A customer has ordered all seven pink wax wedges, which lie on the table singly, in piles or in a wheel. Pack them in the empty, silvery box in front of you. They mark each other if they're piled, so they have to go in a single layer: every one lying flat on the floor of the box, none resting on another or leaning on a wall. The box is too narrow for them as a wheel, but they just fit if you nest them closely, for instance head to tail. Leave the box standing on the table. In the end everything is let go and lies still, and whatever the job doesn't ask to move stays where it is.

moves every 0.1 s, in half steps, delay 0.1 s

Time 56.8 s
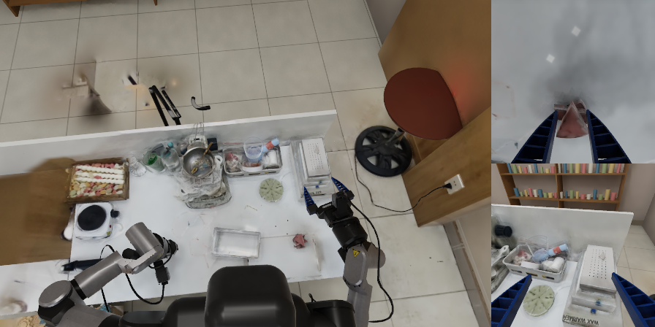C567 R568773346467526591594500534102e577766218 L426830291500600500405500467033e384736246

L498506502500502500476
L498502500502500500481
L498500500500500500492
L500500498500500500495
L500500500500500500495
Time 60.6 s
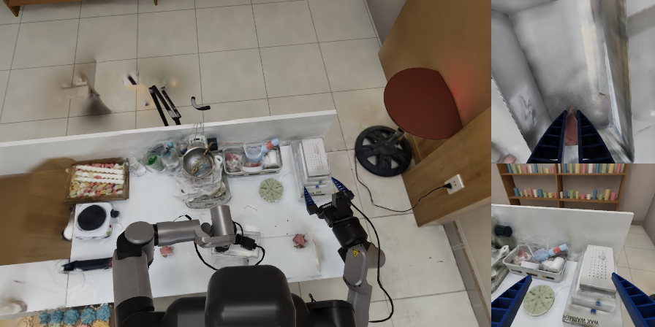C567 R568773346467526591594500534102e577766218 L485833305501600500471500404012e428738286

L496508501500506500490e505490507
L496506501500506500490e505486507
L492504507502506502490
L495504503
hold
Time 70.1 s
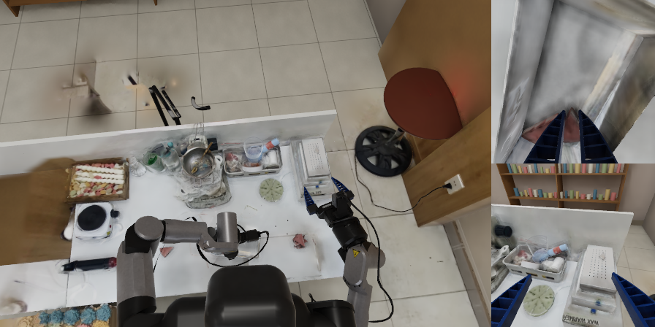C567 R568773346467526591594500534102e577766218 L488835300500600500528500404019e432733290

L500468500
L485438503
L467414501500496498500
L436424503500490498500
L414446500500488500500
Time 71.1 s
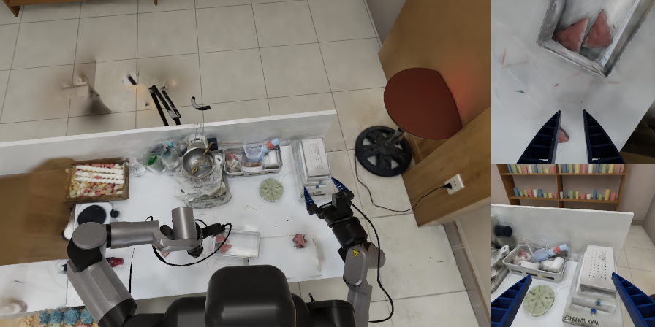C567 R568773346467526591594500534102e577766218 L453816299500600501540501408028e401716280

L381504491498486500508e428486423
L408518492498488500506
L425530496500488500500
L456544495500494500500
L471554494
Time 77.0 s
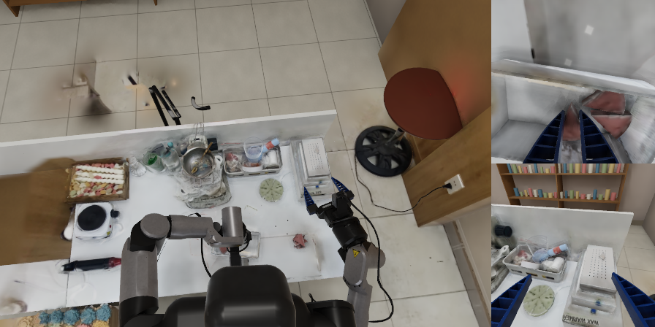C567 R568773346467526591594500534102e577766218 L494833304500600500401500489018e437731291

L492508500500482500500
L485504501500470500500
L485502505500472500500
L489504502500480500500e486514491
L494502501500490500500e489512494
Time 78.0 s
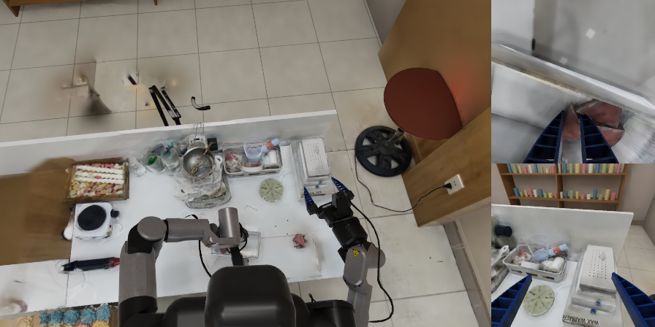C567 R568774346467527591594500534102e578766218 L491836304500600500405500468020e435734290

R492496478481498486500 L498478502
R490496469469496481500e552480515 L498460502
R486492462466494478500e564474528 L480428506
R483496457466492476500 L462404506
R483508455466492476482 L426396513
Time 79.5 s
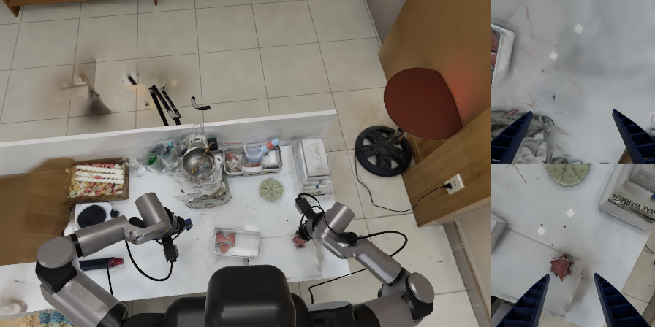C567 R559804311492598519586497552057e610736254 L436806308500600500405500468101e390707271

R497566475472492486500e472490562 L496500501
R497560483481496492500 L500500502
R496552491489498496500
R499536496e492494517
R498522500e501480516
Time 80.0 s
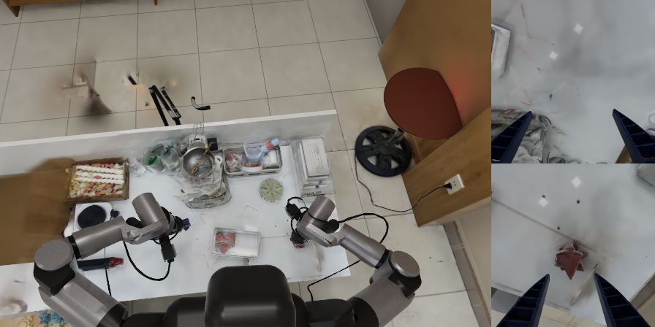C567 R558819306500600500583500555057e605735265 L435806308500600500405500468101e389708270

R505510503
R502504500
hold
hold
R500512502
R497526503
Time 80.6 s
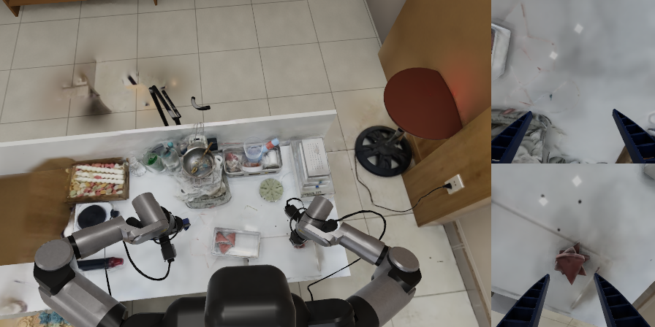C567 R558821306500600500583500556057e605733268 L435806308500600500405500468101e389708270

R495534503500500500492
R494536501500500500492e493494515
R496528499500500500492e498484518
R506514501
R504506501500500500476
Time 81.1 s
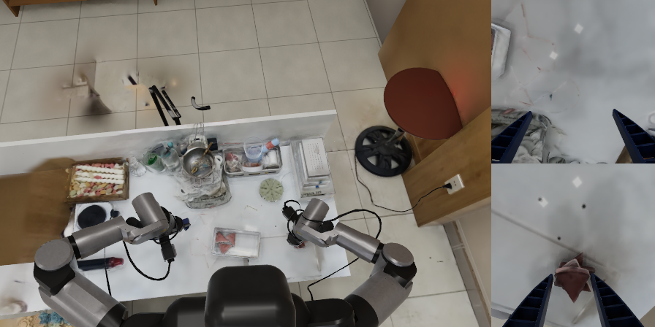C567 R556828307500600500583500556047e603734270 L435806308500600500405500468101e389708270

R502504500500500500477
R502502498500500500488e500488508
R502502498500500500489e500486508
R502502498500500498489
R502502498500500498489
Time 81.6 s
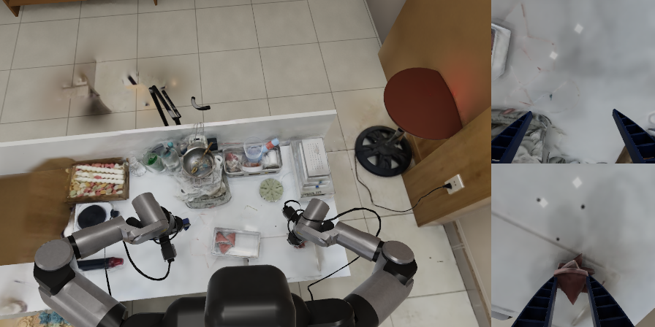C567 R557829307500600501583500556035e603732271 L435806308500600500405500468101e389708270

hold
hold
hold
R493480496498486500490
R483460494498474500490
R457440499502446500490
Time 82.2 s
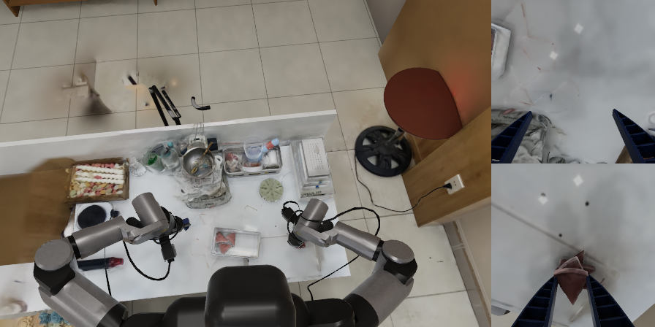C567 R556827306501600499579500561035e603731272 L435806308500600500405500468101e389708270

R442430496502420500490
R420448491502408502490e468464554
R408472489502404502490e450474561
R407488486500402500490
R407494486500404500490
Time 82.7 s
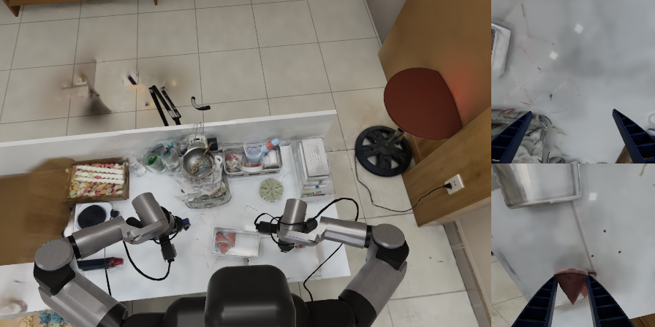C567 R539816303500600500513500599034e595725283 L435806308500600500405500468101e389708270

R407496486502404500490
R409496487502404500490e422480551
R409498487500404500490e416472549
R412496491502404500490
R415496488502406500490
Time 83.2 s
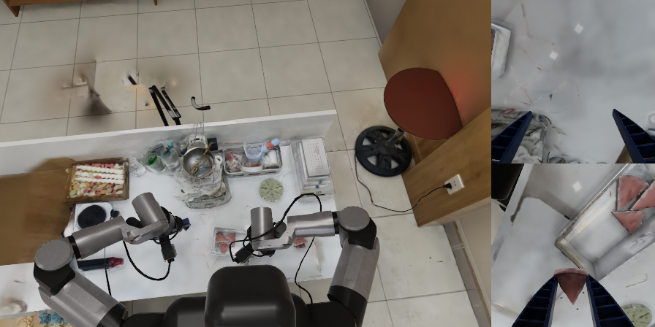C567 R516816299500600500430500571034e576723294 L435806308500600500405500468101e389708270

R415498486500408500490
R429498489500422500490e426470521
R444498494502438500490e437466517
R469506502502462498490
R482516500500482500490
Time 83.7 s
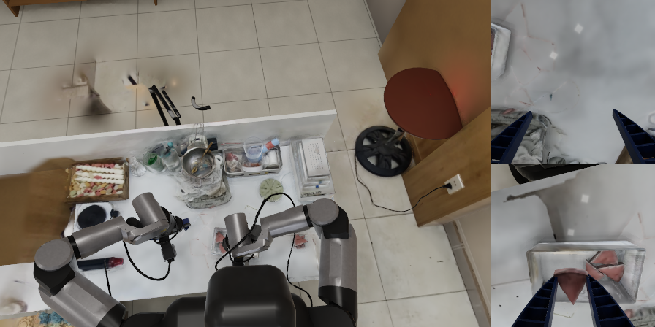C567 R498816296500600500400500507034e559720299 L435806308500600500405500468101e389708270

R494518501500492500490
R498516500
R498508500e493492503
Re493490503
R499498504
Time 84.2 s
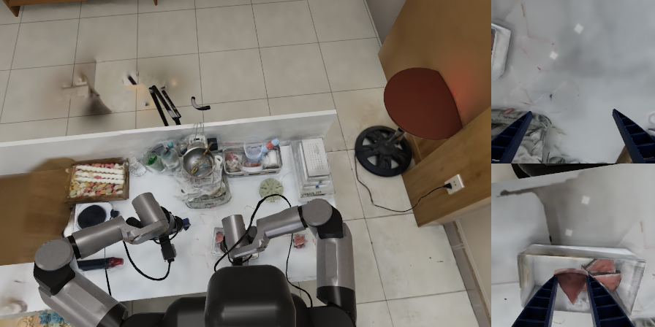C567 R497820295500600500400500501034e556720299 L435806308500600500405500468101e389708270

hold
hold
R498510502
R498522500500504500490
R500540500
R500552500500504500490
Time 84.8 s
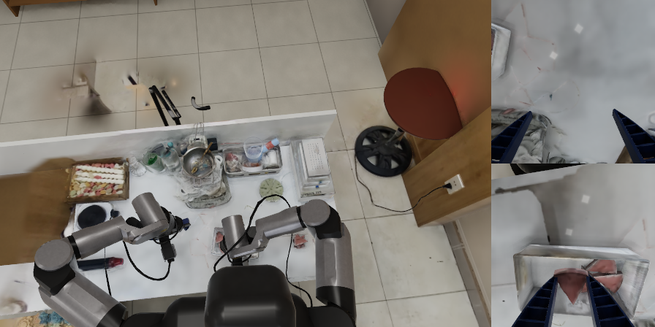C567 R497823296500600500400500503034e555722299 L435806308500600500405500468101e389708270

R502550498
R501544496
R500532498
R500524498
R497514497
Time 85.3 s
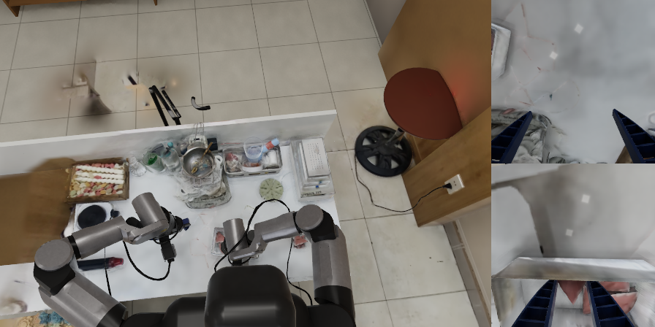C567 R497833296500600500400500504034e553728297 L435806308500600500405500468101e389708270

R493508496
R489506496
R491506496
R494504499
hold
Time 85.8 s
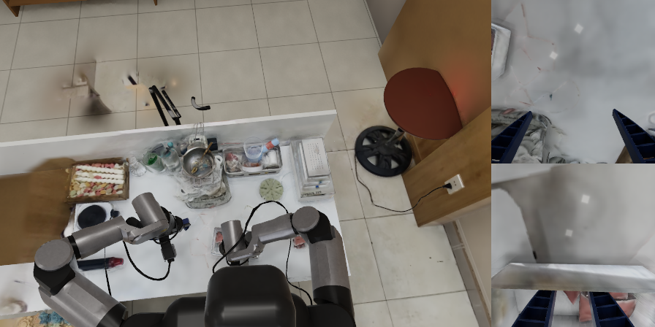C567 R495835295500600500400500504034e551729296 L435806308500600500405500468101e389708270

hold
hold
hold
R500500498500500500514
R500500498500500500511
R500480500500500500507
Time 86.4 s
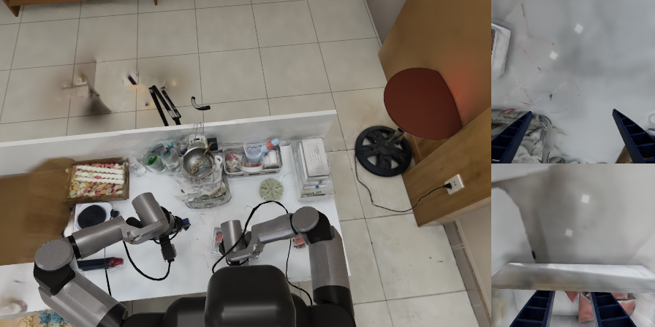C567 R495835295500600500400500504041e551729296 L435806308500600500405500468101e389708270

R500462500
R519436508500484500500
R537418510500470500500
R570436517502450500500
R594460520502434502500
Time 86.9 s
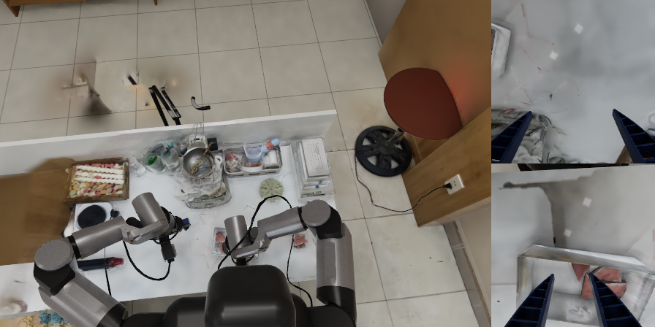C567 R500823296500600500401500486045e559720299 L435806308500600500405500468101e389708270

R620484522500430500500e614460483
R628494521500430498500e617468470
R633500518500432498500
R633500518500430500500
R631500520500432500500
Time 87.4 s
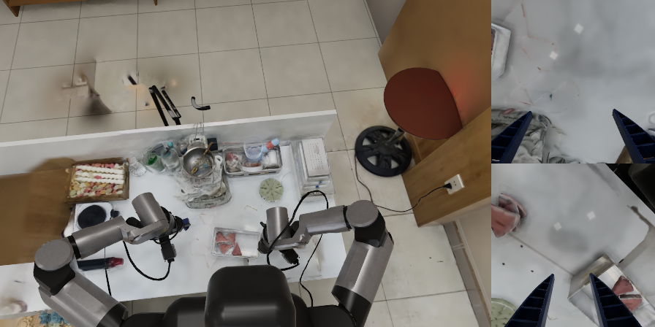C567 R530819301499600500433499426045e585710293 L435806308500600500405500468101e389708270

R626498521500434498500e587478439
R604498518500446498500e571492446
R585500514500456500500
R553510511500474500500
R532520505500488498500
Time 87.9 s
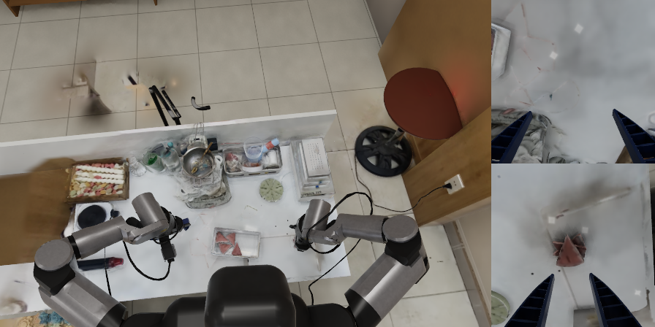C567 R556819306500600500482500402045e602704282 L435806308500600500405500468101e389708270

R513520499e508522490
R504516499e508524491
R500508500
hold
hold
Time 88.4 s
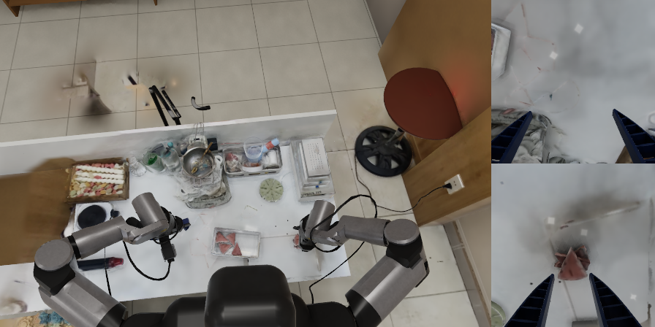C567 R558823306500600500486500401045e603707280 L435806308500600500405500468101e389708270

hold
R504512501
R509526498500498500500
R509534494
R511538494500498500500
R507528497500498500494
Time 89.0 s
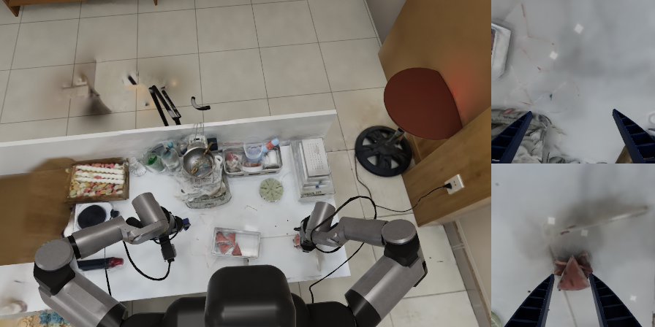C567 R560828306500600500487500401045e603710280 L435806308500600500405500468101e389708270

R503516497498500500494
R498508500500500500475e503514495
R498504498500500500478e506512493
R498502498500500500488
R500500498500500500495
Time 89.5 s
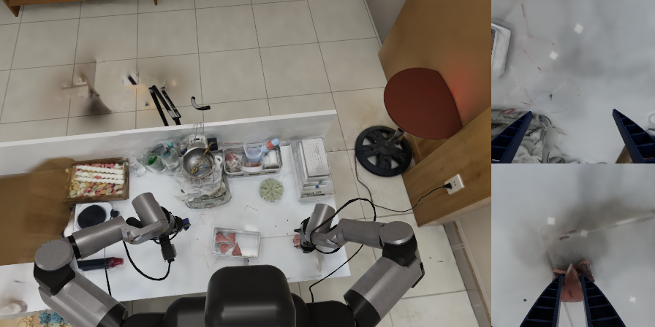C567 R560831305500600500488500401022e603713280 L435806308500600500405500468101e389708270

R500500498500500500495
R500500498500500500495
R488480497500512500505
R476462499498524502500
R442436504500548502500
R419420505502570500500
R387438504503574503500
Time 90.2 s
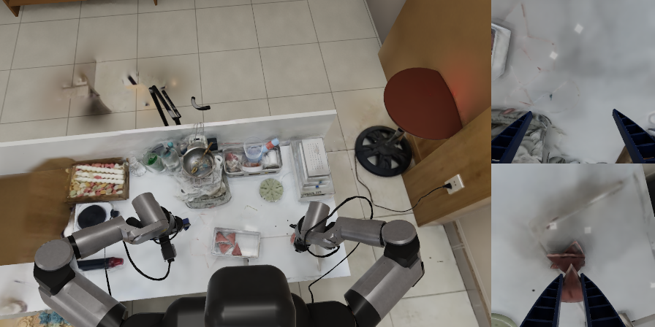C567 R553822304501600499458499409022e601712282 L435806308500600500405500468101e389708270

R372462503504580501500
R365482500502584502500
R361490501502586502500e402560547
R367496502502586500500e393554541
R372498497500582502500
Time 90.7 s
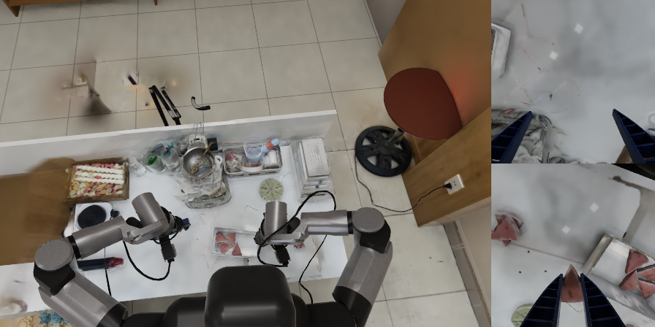C567 R523816304500600500405500468022e584719292 L435806308500600500405500468101e389708270

R402498501500566502500
R421500504502552502500
R454510503502534500500e446490515
R473518502500516500500e462480514
R494518507
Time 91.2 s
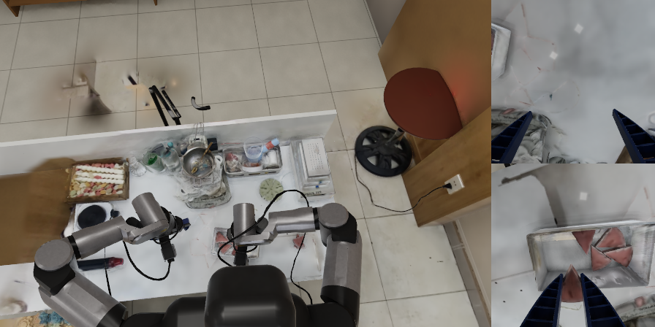C567 R502817304499600500402499518022e565725297 L435806308500600500405500468101e389708270

R497514503
R500508502
Re495490503
Re495490503
R501498504
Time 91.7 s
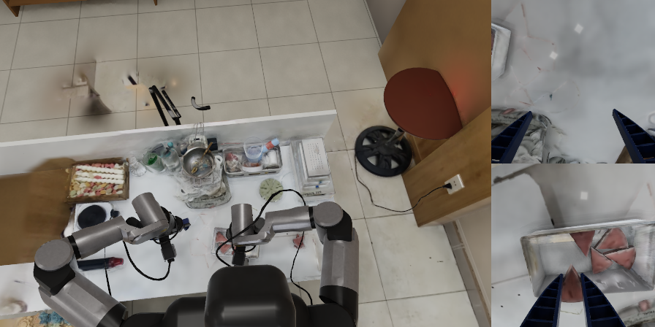C567 R502820304499600500402499519022e562724298 L435806308500600500405500468101e389708270

hold
hold
R502512502
R500526502
R498546498
R498556498500502500500
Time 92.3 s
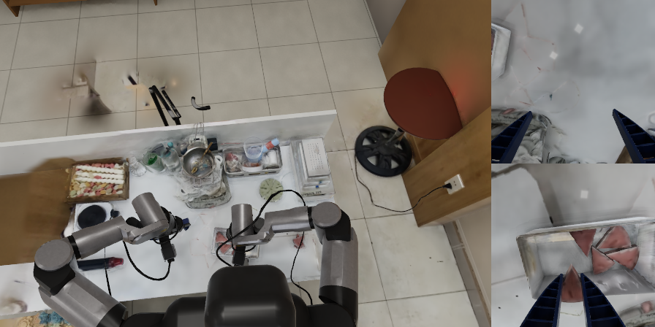C567 R502823305499600500402499519022e561725297 L435806308500600500405500468101e389708270

R503552497
R501544496
R500532498
R498522498
R492512500
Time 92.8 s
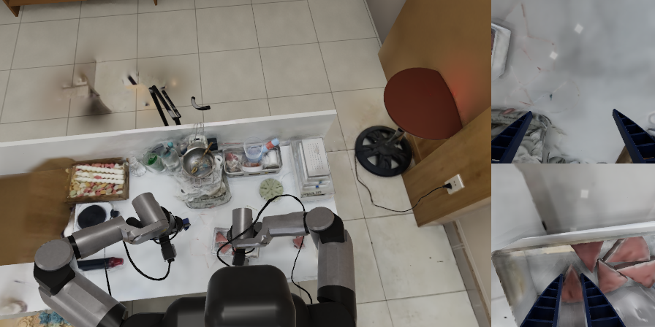C567 R502833305500600500402500520022e559731295 L435806308500600500405500468101e389708270

R483506503
R483504504500502500500
R483504504
R489502502
R496500499
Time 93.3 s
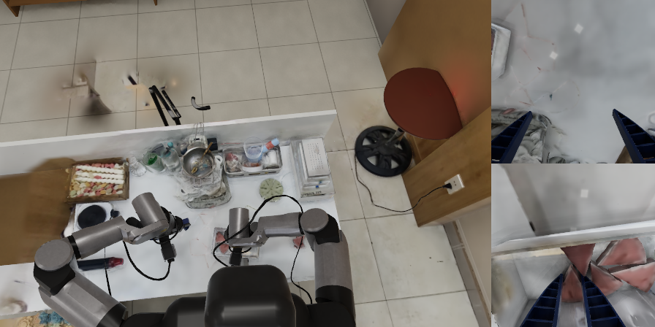C567 R499835306500600501402500521022e556733295 L435806308500600500405500468101e389708270

hold
hold
R498498500500500500514
R498498500500500500508
R498482500
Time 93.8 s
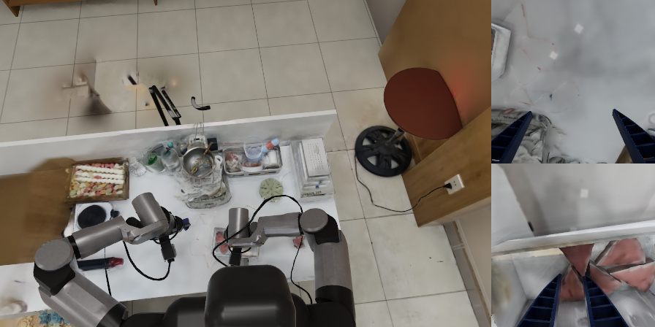C567 R499835306500600501402500521029e556732295 L435806308500600500405500468101e389708270

R498466498
R518436504500506502500
R536414506500512500500
R567426510502518500500
R588446509502524502500
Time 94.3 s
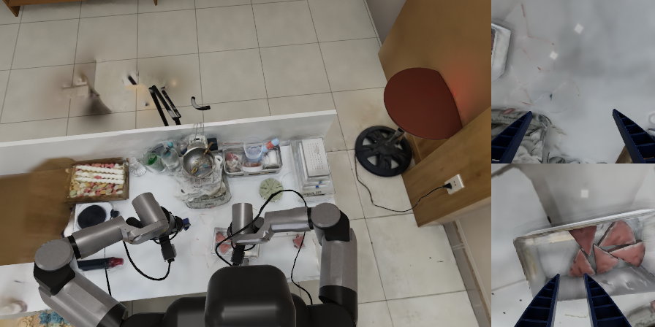C567 R504822306500600500404500528030e564725297 L435806308500600500405500468101e389708270

R617474507500530500500e602458483
R624492504500530500500e602464471
R632502504498530498500
R632502504498530498500
R628502503498530500504
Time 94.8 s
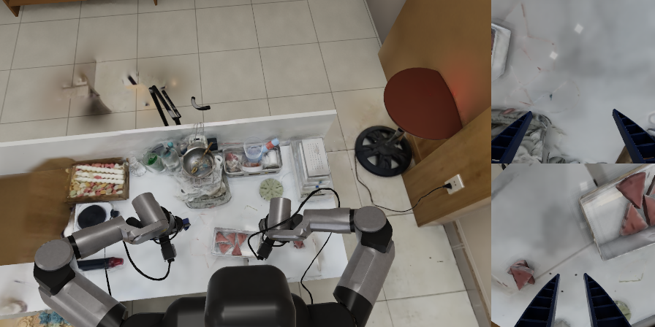C567 R534816308499600501414499552030e588715291 L435806308500600500405500468101e389708270

R622502502500530500500
R602510501500526498500
R580518499498522498500
R549534498498514500500e522518476
R531544498500508500500e510530484
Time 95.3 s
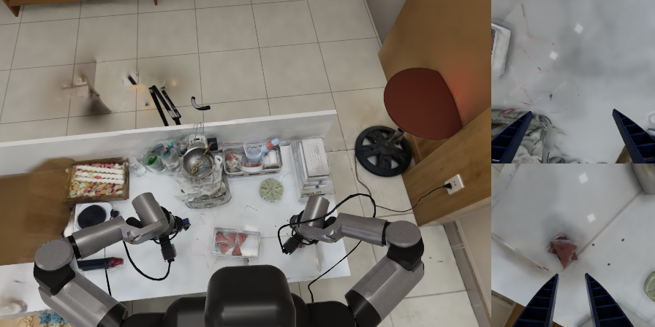C567 R558819309500600501428500569034e603711280 L435806308500600500405500468101e389708270

R511538498
R502526498
R500512498
R503506497
hold
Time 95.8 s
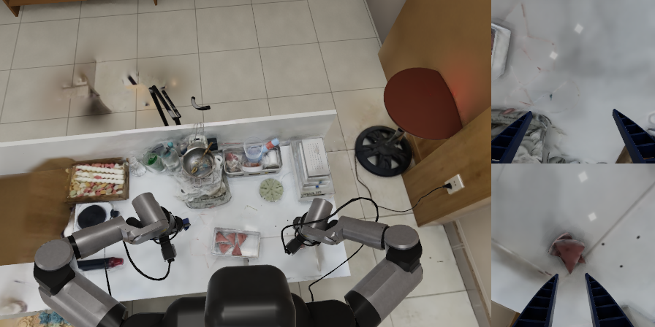C567 R561825309500600501430499571034e604715278 L435806308500600500405500468101e389708270

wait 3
R500514500
R500528498500504500500
R499536496498504500496
R499538494
R498528498500502500495
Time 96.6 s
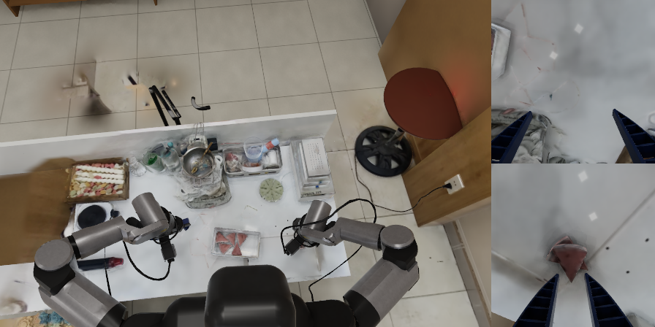C567 R561831309500600501431500572032e603718279 L435806308500600500405500468101e389708270

R501518496
R500508500500500500478
R498504500500500500479
R498502500500500500490
R498502500500500500495
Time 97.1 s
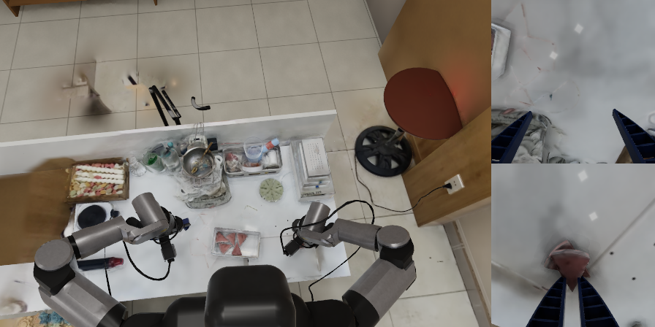C567 R561834309500600501432500573013e602720279 L435806308500600500405500468101e389708270

R498502500500500500495
R498500498500500500495
R498500498
hold
R492478498498484500490
R482456496498470500490
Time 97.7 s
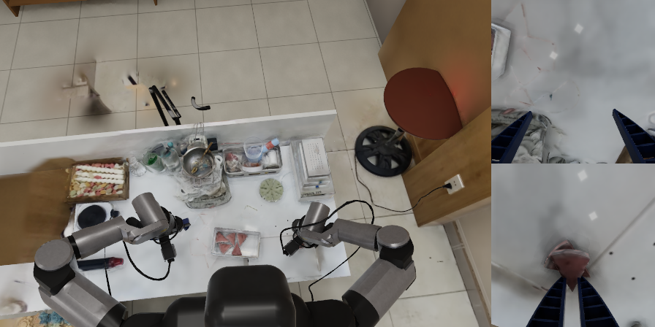C567 R561834308500600500430500571013e602720279 L435806308500600500405500468101e389708270

R463426500502442500490
R447408497502416500490
R431426498502404502490
R423452498502400502490
R418478491500400500490e461512530
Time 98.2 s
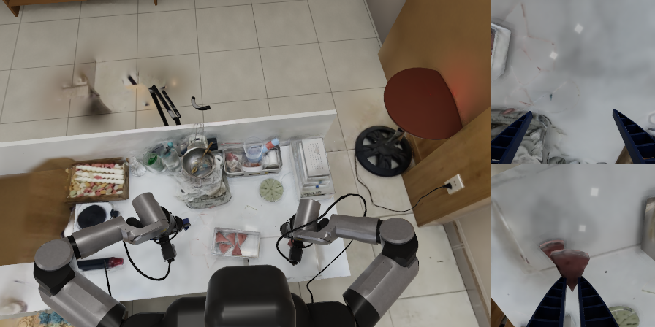C567 R548818307500600500401500510013e599712283 L435806308500600500405500468101e389708270

R418492493502400500490e454522531
R416498492502402502490
R420496493500402500490
R420496493500400500490
R419496495502400500490
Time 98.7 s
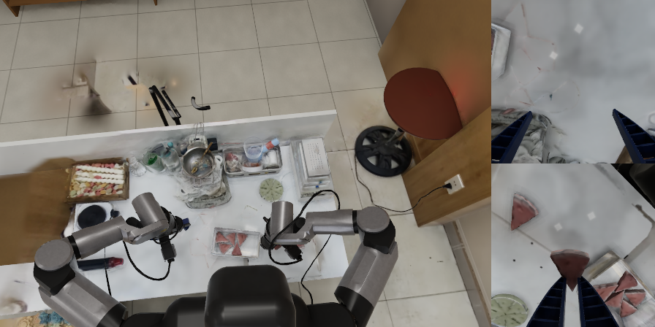C567 R527816304500600499435499424013e587715292 L435806308500600500405500468101e389708270

R421498495502402500490
R421498495502402500490e432512522
R435498496502418500490e443512516
R446496497500432500490
R467506501500456500490
